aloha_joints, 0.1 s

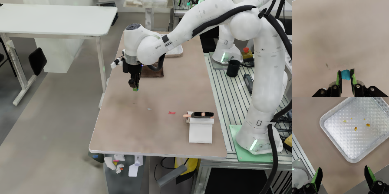R joints 24 -66 -33 -154 -11 110 -54, 320 -427 250, 26 35 -90, 88 -47 7, 87. L joints -29 18 16 -108 -6 125 5, 597 245 66, 0 0 -100, -24 -97 1, 21. Camera 484 1274 869, 4 -77 -64, -100 -6 0
[-0.506, 0.306, 0.271, -1.883, -0.105, 2.182, 0.091, 0.24, 0.413, -1.147, -0.573, -2.689, -0.198, 1.915, -0.936, 1.00]

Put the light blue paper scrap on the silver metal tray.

[-0.563, 0.307, 0.237, -1.847, -0.095, 2.159, -0.016, 0.00, 0.413, -1.147, -0.573, -2.689, -0.198, 1.915, -0.936, 1.00]
